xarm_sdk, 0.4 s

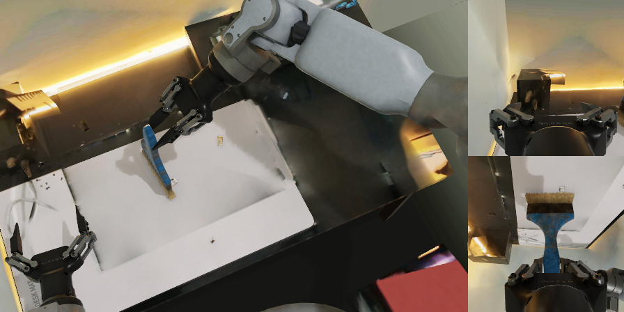R 572 -13 173, -7 82 -57, -100 -9 0, 30. L 547 204 115, 96 -14 -25, -14 -99 1, 102. Camera 158 33 1090, 33 -16 -93, -44 -90 0
right.set_servo_cartesian([571.6, -13.4, 173.1, 179.6, 55.0, -85.2])
right.set_gripper_position(249)
left.set_servo_cartesian([547.0, 203.6, 115.3, 178.4, -75.5, -6.6])
left.set_gripper_position(850)

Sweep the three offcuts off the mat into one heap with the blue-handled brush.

right.set_servo_cartesian([575.6, -65.5, 169.3, 179.3, 53.6, -85.5])
right.set_gripper_position(0)
